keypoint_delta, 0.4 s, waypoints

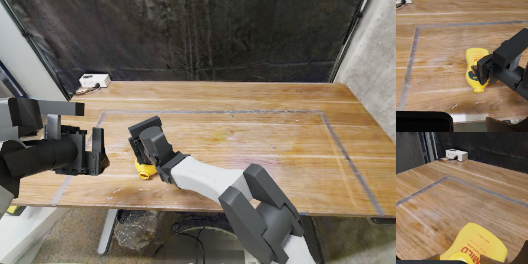R -185 561 451, -52 35 78, 83 -1 56, 58. L -267 410 283, 9 69 72, 99 -1 -11, 74. Camera 635, -1 73 69, 100 1 0

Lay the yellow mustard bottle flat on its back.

R514453481503488507496489501 L500500500
